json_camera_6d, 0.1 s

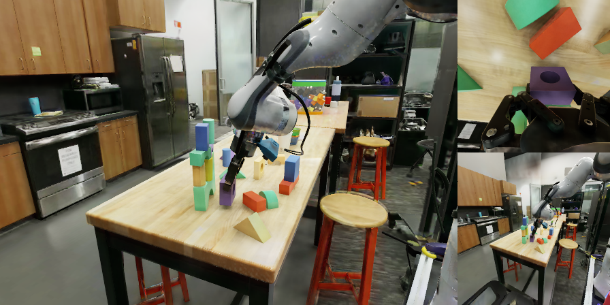R 0 100 860, -32 88 34, -21 29 -93, 76. Camera 424, -1 -95 -30
{"arm": {"position": [0.000, 0.100, 0.860], "rotation": [0.922, 0.375, -0.093, -0.211, 0.286, -0.935], "gripper": 0.076}}

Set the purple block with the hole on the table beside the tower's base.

{"arm": {"position": [-0.003, 0.113, 0.864], "rotation": [0.923, 0.375, -0.086, -0.207, 0.293, -0.934], "gripper": 0.036}}
